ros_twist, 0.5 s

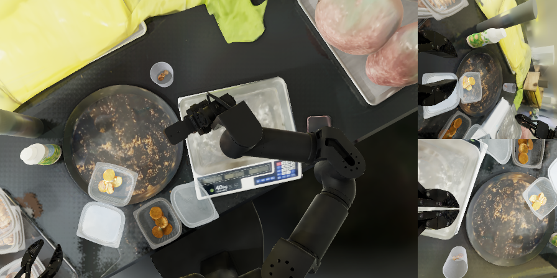R 439 -176 170, 7 31 -95, 99 10 11, 2. L 285 331 217, 62 -53 -58, -65 -76 0, 43. Camera 319 -188 1396, 5 -2 -100, -42 -91 0

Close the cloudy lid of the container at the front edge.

right_twist: {linear: {x: -0.297, y: -0.024, z: 0.002}, angular: {x: 0.41, y: 0.15, z: -0.03}}
right_gripper: {position: 0.000}
left_twist: {linear: {x: 0.000, y: 0.000, z: 0.000}, angular: {x: 0.00, y: 0.00, z: 0.00}}
left_gripper: {position: 0.044}
